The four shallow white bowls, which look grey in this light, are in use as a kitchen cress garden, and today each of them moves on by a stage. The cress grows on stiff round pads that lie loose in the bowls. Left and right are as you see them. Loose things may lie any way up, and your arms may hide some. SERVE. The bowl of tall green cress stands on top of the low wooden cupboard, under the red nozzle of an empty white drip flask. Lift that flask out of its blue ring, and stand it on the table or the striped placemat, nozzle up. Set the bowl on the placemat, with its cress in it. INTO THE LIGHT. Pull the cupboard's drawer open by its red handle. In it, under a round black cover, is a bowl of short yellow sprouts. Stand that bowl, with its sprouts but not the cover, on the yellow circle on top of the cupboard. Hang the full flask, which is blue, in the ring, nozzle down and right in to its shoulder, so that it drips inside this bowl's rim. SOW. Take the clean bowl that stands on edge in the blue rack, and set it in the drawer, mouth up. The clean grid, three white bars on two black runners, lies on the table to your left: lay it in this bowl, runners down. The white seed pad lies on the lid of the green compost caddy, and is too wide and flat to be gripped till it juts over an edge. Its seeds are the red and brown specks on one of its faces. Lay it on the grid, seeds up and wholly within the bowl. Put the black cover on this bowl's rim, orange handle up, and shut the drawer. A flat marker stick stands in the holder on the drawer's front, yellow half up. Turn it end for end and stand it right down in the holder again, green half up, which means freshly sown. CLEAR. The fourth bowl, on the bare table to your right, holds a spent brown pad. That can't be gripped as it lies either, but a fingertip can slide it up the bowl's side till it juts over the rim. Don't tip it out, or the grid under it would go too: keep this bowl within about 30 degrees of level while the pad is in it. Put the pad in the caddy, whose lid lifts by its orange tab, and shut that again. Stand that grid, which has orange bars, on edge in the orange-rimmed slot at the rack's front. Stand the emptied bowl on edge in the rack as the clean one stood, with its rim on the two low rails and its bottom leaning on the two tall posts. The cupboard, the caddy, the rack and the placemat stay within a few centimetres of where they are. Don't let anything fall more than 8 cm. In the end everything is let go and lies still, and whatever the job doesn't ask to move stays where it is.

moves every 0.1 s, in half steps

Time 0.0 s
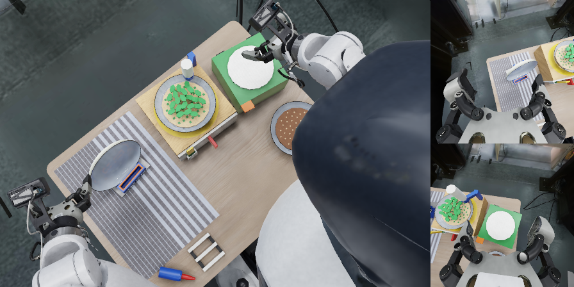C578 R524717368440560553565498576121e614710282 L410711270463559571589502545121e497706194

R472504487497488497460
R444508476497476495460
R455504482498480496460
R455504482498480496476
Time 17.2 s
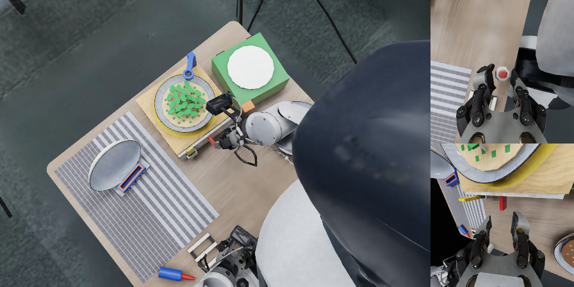C578 R503760306450587500572542555044e609711279 L520771238540570559582500443032e505675141

L500514500
L500508500
hold
hold
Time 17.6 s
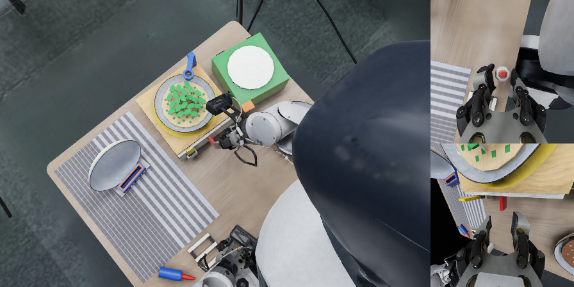C578 R503760306450587500572542555044e609711279 L520772238540570559582500443032e505676142

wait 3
R487526500501500498500 L501500498500500500535
R473552501 L501500498500500500535
R473552495 L492474488500500500530
R477536496 L484450476500500500511
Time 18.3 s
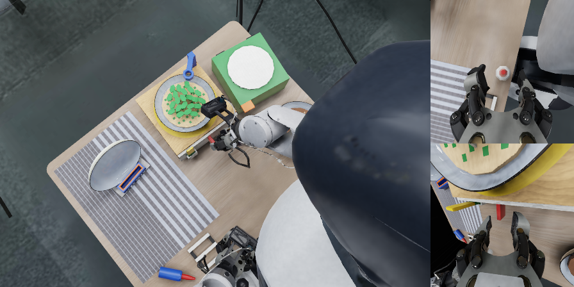C578 R499769307451587501573540555044e605711278 L519769237540570559583501444064e505674140

R481526497 L481444470
R487516497 L490464478
R493506496500498500460 L493470481
R496500499502498501460 L491470482
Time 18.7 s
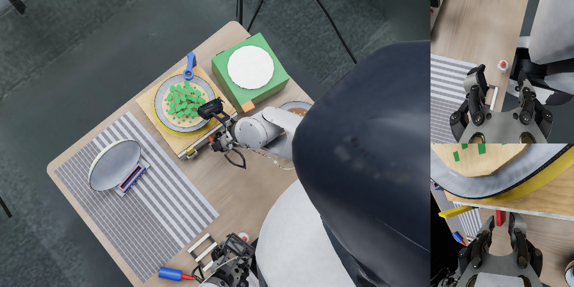C578 R498772307451587501573540555031e602711278 L517762233540570559583501444064e503667136

R497498497502498501470 L491472482
R500500500500500500484 L493476486
R500500500500500500484 L496480489
R500500500500500500484 L497484492
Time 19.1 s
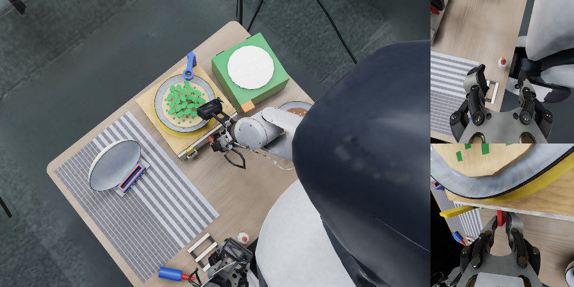C578 R497771306451587501573540556018e602711278 L515757231540570559583501444064e502662134

L497486492
L497486492
L498486493
L498486493
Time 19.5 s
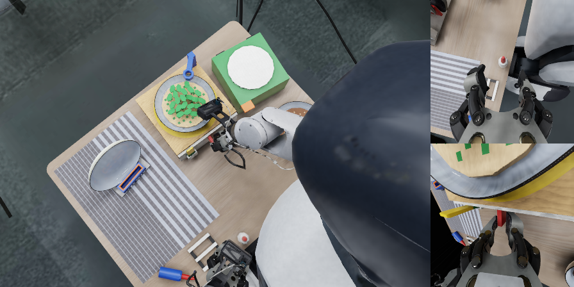C578 R497771306451587501573540556018e602711278 L514755229540570559583501444064e501659133

L500492494
L501496496
hold
hold
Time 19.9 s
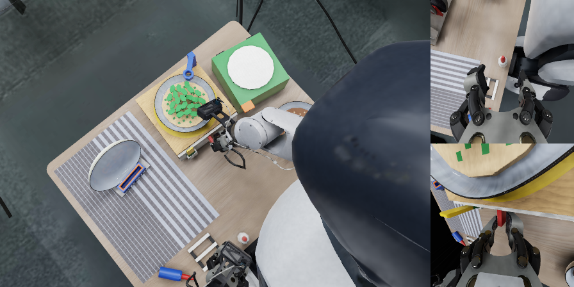C578 R497771306451587501573540556018e603711278 L514754229540570559583501444064e501658133

hold
R518500476496498499490
R536500452493496496490
R536500452494496495490
R537500450494496495490
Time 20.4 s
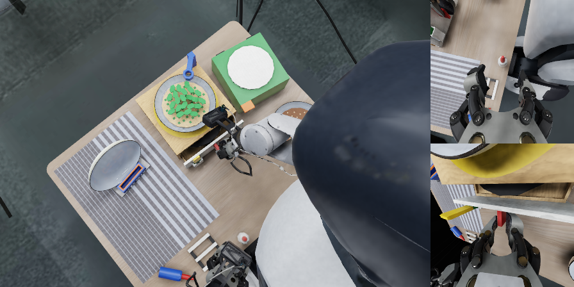C578 R503772299453588498572540556018e607711275 L514754229540570559583501444064e501658133

R544500443491496495490
R537500450491496495490
R537500450492496494490
R544500443492496494490
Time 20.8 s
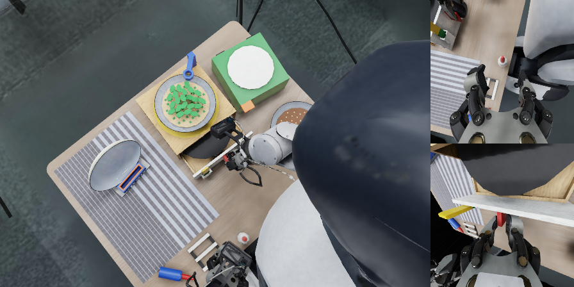C578 R510772290456590492573540556018e613710272 L514754229540570559583501444064e501658133

R537500450493496496490
R538500449491496495490
R544500443490494494490
R537500450492494494490
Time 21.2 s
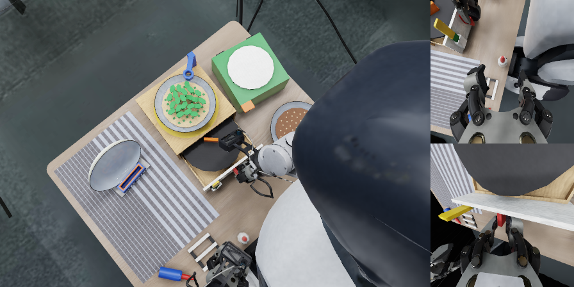C578 R517772281460591487573540556018e619708268 L514754229540570559583501444064e501658133

R537500450494496495490
R538500449493496496490
R538500449491496495490
R524500468494498495490
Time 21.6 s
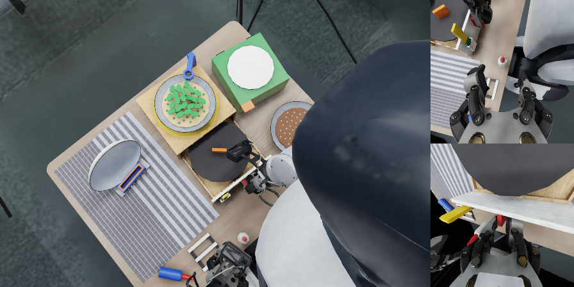C578 R523772273462591483573540556018e624706266 L514754229540570559583501444064e501658133

R520500470495496496490
R519500472494496498490
R520502470494496498490
R519502474e511492483
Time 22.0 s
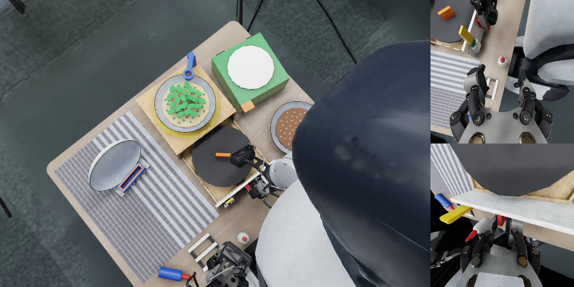C578 R525772270464591481573540556017e625705265 L514754229540570559583501444064e501658133

R518500476e510492485
R515500476495498496490
R514502480
R514502480
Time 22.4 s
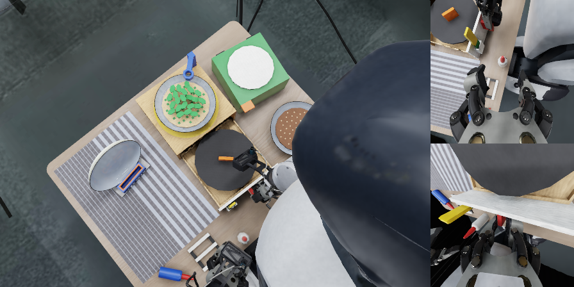C578 R528772267465591480573540556017e627704263 L514754229540570559583501444064e501658133

R514500480
R511500483
R506502490
R504502493
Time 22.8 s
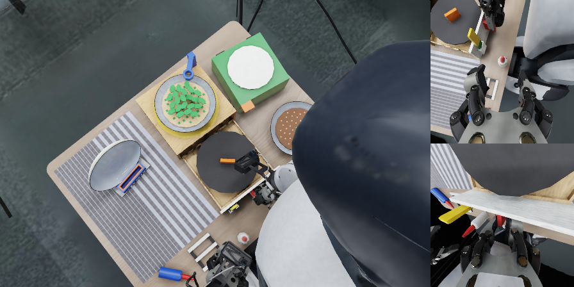C578 R529772265465591480573540556017e628703262 L514754229540570559583501444064e501658133

R504500493
R504500493
R504502493
R504502493
R504500493
R504500493
R504502493
R504502493
R504500493
R504500493
R504502493
R504502493
R504500493
R504500493
R504502493
R504502493
R504500493
R504500493
R504502493
R504502493
R504500493
R504500493
R504502493497498497520
R504502493497498497520
R502500494497498500517
hold
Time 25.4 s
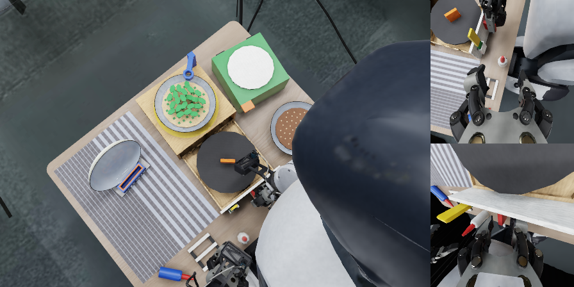C578 R529772264466591478572541556036e628703262 L514754229540570559583501444064e501658133

hold
hold
hold
R514462512502498501500
R526426522
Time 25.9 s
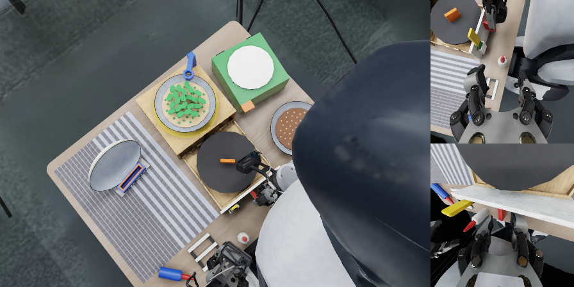C578 R531767265466591477572541556036e629703264 L514754229540570559583501444064e501658133

R515432529506486505540
R501458530511474509540
R488480529514468512530
R482488527512468513511
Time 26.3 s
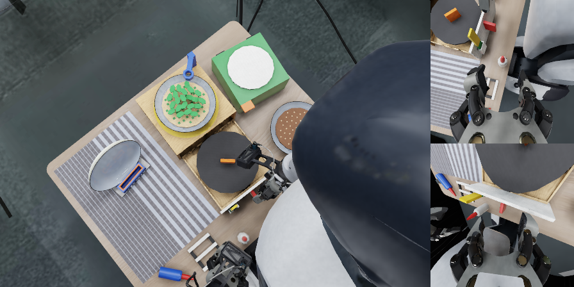C578 R531759270464590477558541571076e632703272 L514754229540570559583501444064e501658133

R481496526511466512500e491508569
R481500528512466510500e489508575
R481502531515466510500
R481500528514466512500
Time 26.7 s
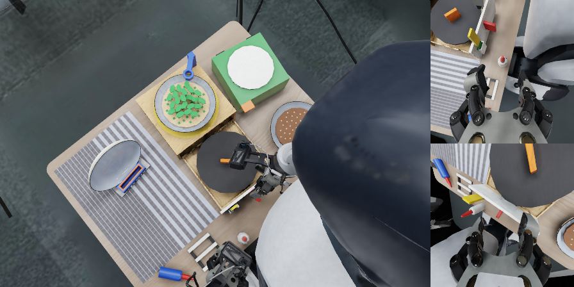C578 R527758274462589475538539584077e630705283 L514754229540570559583501444064e501658133

R479500527514466512500
R480500530514466512500
R479500527514466512500e485494564
R481500528512468510500e485492566
